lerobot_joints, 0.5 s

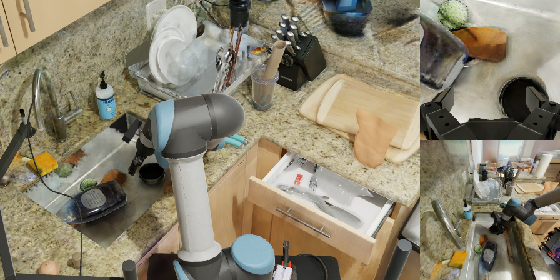R joints -163 -62 115 -157 -72 -50, 503 378 122, 14 37 -92, 94 -35 0, 85. Camera -903 99 1563, 73 1 -68, 2 -100 0
{"j1.pos": -162.6, "j2.pos": -62.2, "j3.pos": 114.5, "j4.pos": -156.8, "j5.pos": -72.1, "j6.pos": -49.6, "grip.pos": 100}

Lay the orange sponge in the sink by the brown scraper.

{"j1.pos": -161.6, "j2.pos": -63.8, "j3.pos": 113.9, "j4.pos": -155.0, "j5.pos": -72.5, "j6.pos": -48.6, "grip.pos": 100}
